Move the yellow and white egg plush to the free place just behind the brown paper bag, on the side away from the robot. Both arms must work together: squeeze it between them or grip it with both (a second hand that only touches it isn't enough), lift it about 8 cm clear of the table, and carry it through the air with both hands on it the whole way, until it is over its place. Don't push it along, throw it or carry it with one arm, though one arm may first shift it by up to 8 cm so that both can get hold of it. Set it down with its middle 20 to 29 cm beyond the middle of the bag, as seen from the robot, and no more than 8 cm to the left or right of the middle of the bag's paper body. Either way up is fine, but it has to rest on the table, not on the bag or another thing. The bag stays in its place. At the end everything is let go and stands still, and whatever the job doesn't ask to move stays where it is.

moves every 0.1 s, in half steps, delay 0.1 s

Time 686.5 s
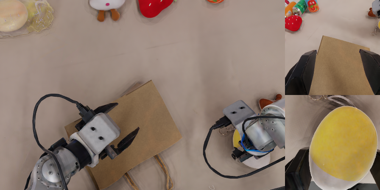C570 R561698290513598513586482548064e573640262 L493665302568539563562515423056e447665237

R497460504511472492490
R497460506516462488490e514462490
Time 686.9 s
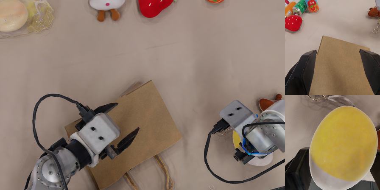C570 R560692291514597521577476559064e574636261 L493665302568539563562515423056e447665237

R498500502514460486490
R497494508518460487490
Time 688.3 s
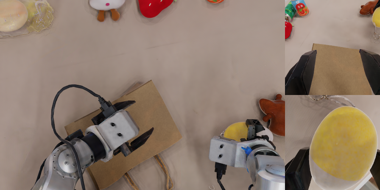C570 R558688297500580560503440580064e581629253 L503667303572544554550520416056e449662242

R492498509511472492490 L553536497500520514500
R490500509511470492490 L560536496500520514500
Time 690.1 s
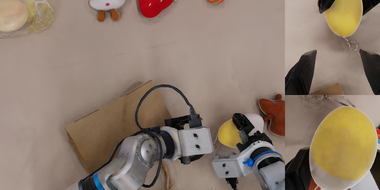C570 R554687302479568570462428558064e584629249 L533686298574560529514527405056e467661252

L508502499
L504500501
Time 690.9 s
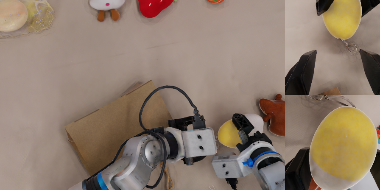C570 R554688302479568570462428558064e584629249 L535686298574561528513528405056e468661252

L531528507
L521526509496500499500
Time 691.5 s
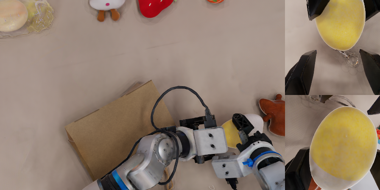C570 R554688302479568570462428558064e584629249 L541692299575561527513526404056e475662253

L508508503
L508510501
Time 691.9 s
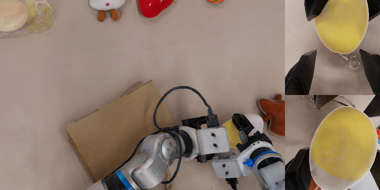C570 R554688302479568570462428558064e584629249 L542693300575561527513526404056e476662253

L506506501
hold
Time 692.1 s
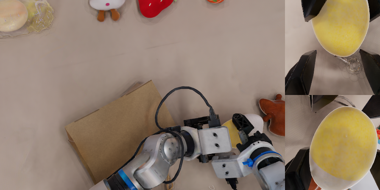C570 R554688302479568570462428558064e584629249 L543694300575561527513525404056e477662253

L500500498500502500460
L500500498500502500460
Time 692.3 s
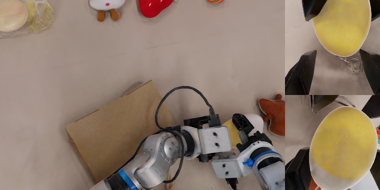C570 R554688302479568570462428558064e584629249 L543694300575561527513525404049e478662253

L500500498500502500469
L500500500500500500484
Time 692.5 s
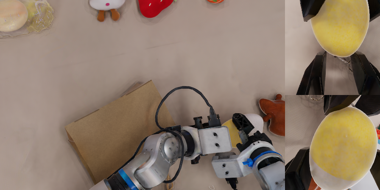C570 R554688302479568571462428558064e584629249 L543694300575561526513525404029e478662253

L500502500500500500484
L500500500500500500484
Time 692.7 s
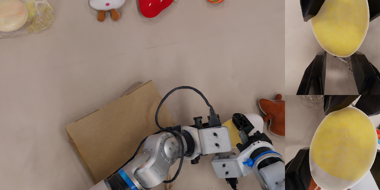C570 R554688302479568571462428558064e584628249 L543694300575561526513525404029e478662253

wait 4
R495470503504496501490 L497470504504498501490
R489440508508494501490 L492440509508494501490
R474412520515490505490 L481412519514490502490
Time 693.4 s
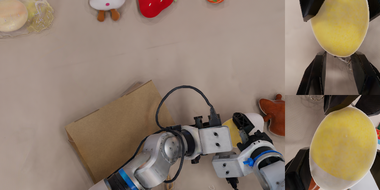C570 R553685302478567571462427557064e584628248 L543691300574561527513527405028e477661253

R461406530519488505490 L469406527516488503486
R442412547521486506490 L450414544520486503486
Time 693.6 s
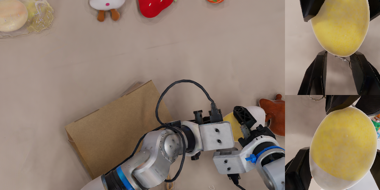C570 R551678304476563573461424552064e584625246 L541684302573561532515532406027e475659255

R429422559523484506490 L436424556522486502486
R427442561521486506490 L434444558520486501490
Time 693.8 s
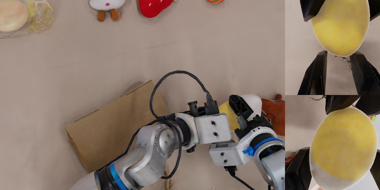C570 R547670309472558576460421546064e583624247 L536677306570560539518538409027e473656256

R432452558519488507490 L438454555518490501490
R441460553517492507490 L447462550516492501490
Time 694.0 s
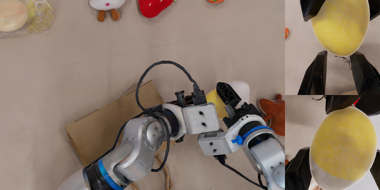C570 R540667314468554578459418540064e580624252 L530673311568558545522543412027e470654256

R439462553517492507490 L445462550518492501490
R437462552519490505490 L443464551518492501490
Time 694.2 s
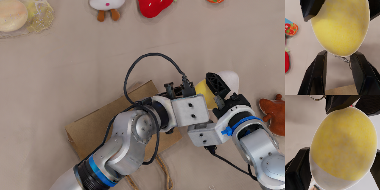C570 R535664318465550579458416535064e577624256 L525671316566557549524546415027e467652257

R439462553519492505490 L443464549518492501490
R435464550519490505490e462518534 L442464547520492501490
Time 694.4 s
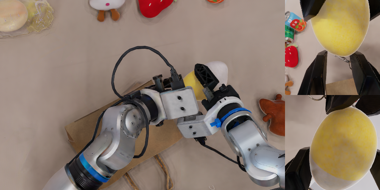C570 R530663322463547580458414530064e573625259 L519669320563556553526550417027e466651256

R431464547521488508490e458522534 L438464546522492502490
R432462545521488508490 L440464545522492502490
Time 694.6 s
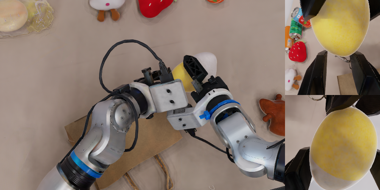C570 R524661326460542581459412525064e570626263 L514667324561554558528554420027e464650256

R430464543521488506490 L438466543522492502490
R426466543521488508490 L434466542522492502490
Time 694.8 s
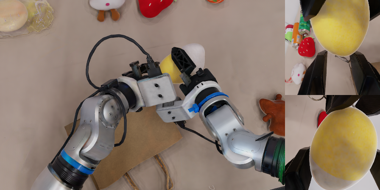C570 R518659330456538582459411519064e566628265 L508666327559552562529558424027e462650256

R427468539521488508490 L435468538522492502490
R427470539521488508490 L433470536522492502490
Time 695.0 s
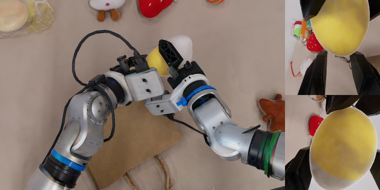C570 R512658333453532582460409513064e561630268 L502664331556549567531563428027e460649255

R425468538521488506490 L431470535524490502490
R429472535521490506490 L436472534522492502490
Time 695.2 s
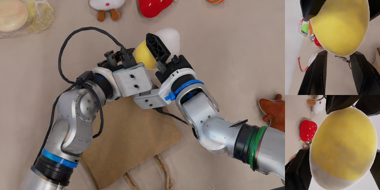C570 R506656336450527582461408506064e556631269 L495663334553546571532567433027e459649255

R434476532519490505490 L440476531522492502490
R439478526517490507490 L445478525520494501490
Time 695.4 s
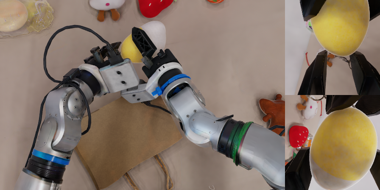C570 R499655339447522582461408500064e550633271 L489662337550543575534570437027e458648255

R443476523515490507490 L452476522518496501490
R461478518511492506490 L467478517514498500490
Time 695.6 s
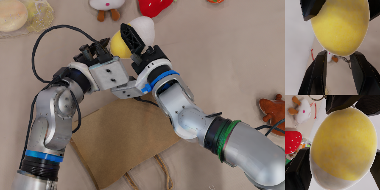C570 R494655341445518582463407495064e545635271 L484661339547540578534573441027e458648255

R465480513512494504490 L473480514514498500490
R470484509510494504490 L478484511512498500490
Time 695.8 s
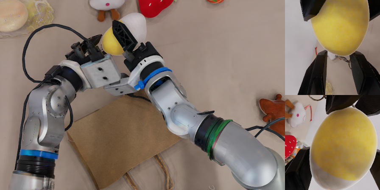C570 R491654343443515581464407492064e541637271 L481661340546538580534575444027e458647255

R474484510508496503490 L480484509510498502490
R476484508508494503490 L485484508508498501490
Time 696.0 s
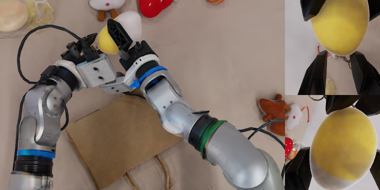C570 R488654343442513581464407489064e538638271 L478660341545536581535577446027e458647255

R481486507508496503490 L489486508508500499490
R481486507508496501490 L490486509508500499490
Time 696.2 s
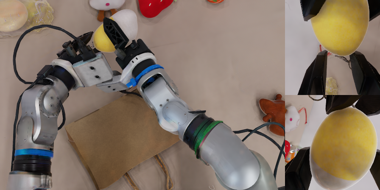C570 R487653344441512580465407488064e536639270 L476660342544536582535578448027e458646255

R481486507506496501490 L489486506508500499490
R481486505506496501490 L489486506508500499490
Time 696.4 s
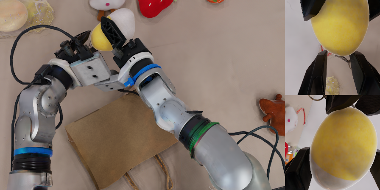C570 R485653345441510580465407486064e533640269 L475660342543535583535578449027e459645256

R489488504 L497488504506502501490
R496488501 L504488503
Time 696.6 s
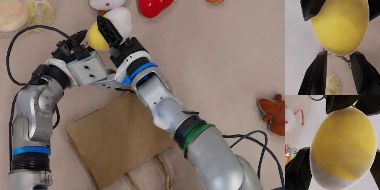C570 R484653345440509580466407485064e531641269 L474660343543534584535579450027e460645256

R496488499 L506488501
R496488499 L506488501
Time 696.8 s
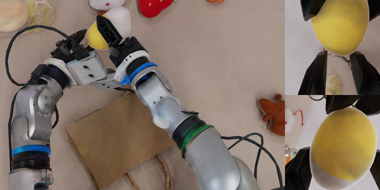C570 R484653345440509579466407485064e530641268 L474660343543534584535579450027e460644257

R496488499 L504488501
R494488499 L504488501
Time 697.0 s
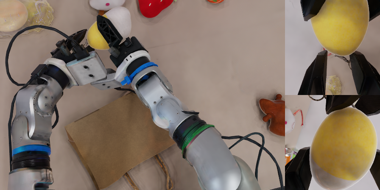C570 R484653345440509579466407485064e530641268 L474660343543533584535579450027e460644257

R494490499 L504490501
R496492499 L504492501
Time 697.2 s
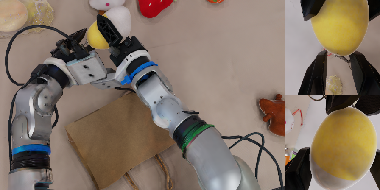C570 R484653345440509579466407485064e530641268 L474659343543533584535580451027e461644257

R496496497 L504494499
L504498499
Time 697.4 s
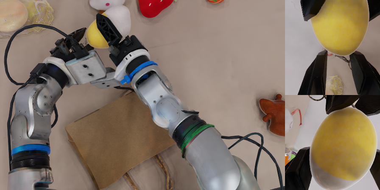C570 R484652345440508579466407484064e530641268 L473658343543533584535580451027e460643257

L506500499
L504502499
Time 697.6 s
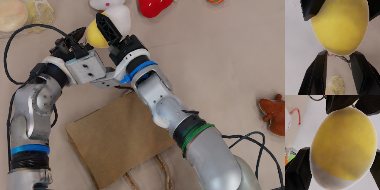C570 R484651345440508579466407483064e530640268 L473658343543532584535580452027e460644257

L504502499
L504502499
L504502499
L504502499
